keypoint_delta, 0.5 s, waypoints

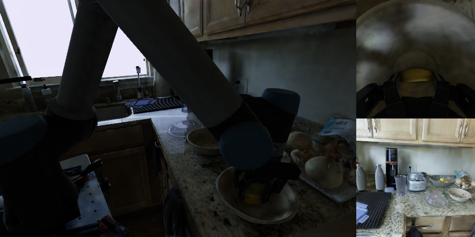R 197 394 377, -10 100 1, -98 -10 14, 52. Camera 424, -2 37 93, 100 4 0

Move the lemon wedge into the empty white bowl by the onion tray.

R499503501495500500504500499
